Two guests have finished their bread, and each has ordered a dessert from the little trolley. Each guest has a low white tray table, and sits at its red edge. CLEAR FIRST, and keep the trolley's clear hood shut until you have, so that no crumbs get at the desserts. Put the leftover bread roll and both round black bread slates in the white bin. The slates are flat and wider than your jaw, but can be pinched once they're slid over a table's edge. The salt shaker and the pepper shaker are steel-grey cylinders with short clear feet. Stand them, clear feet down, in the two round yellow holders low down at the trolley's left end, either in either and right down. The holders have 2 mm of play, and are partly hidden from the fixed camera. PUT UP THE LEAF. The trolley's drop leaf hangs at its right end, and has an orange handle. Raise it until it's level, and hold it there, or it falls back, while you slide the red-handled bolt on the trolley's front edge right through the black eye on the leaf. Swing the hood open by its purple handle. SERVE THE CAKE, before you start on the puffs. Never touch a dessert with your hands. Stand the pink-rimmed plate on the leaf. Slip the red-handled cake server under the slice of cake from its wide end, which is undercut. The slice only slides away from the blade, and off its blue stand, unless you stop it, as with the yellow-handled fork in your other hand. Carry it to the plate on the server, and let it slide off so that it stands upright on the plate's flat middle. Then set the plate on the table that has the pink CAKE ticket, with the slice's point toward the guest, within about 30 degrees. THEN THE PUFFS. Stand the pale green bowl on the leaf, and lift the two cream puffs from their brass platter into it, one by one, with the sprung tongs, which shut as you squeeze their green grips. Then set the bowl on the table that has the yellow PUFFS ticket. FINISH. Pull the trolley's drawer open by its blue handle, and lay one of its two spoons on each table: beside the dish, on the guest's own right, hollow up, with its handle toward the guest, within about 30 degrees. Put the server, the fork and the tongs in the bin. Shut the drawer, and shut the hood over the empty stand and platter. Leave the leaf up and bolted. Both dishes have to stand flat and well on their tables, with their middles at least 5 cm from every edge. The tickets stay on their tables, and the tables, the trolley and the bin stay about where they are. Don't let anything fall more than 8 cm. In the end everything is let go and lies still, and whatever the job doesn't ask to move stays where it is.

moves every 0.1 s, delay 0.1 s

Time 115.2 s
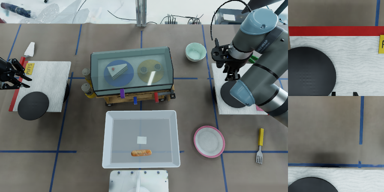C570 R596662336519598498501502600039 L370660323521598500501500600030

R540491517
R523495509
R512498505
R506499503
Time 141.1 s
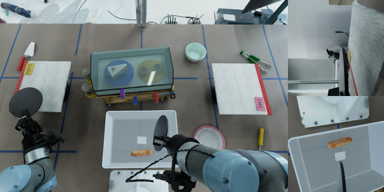C570 R512650263472592528407466516006 L372663292451503587502600497006

R445540504495497522494
R450539505495497522494
R456537506496496522494
R463535507496496522494
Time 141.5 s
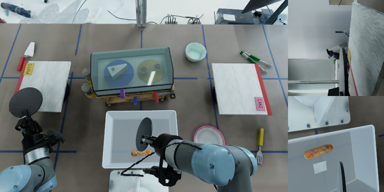C570 R500658264457587524413452515006 L372663292451503587502600497006

R469533507497496522494
R476530507497495521494
R482528506498495520494
R488525506498495519494
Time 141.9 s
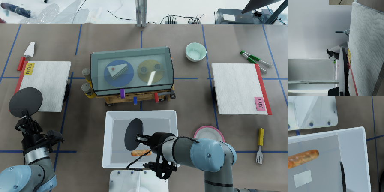C570 R491666265441578520423438514006 L372663292451503587502600497006

R493522506499495518494
R498519505499495517494
R501516505500495515494
R504513504500496513494
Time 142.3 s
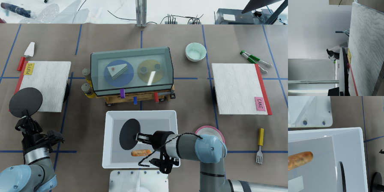C570 R489671267429568516433427512006 L372663292451503587502600497006

R505511503500496511494
R505508503500497508494
R505506502500498506494
R504504502500499504494
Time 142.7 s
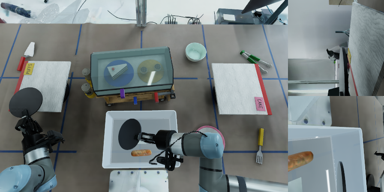C570 R489674267422561514440421510006 L372663292451503587502600497006

R503502502
R502502501
R501501501
hold
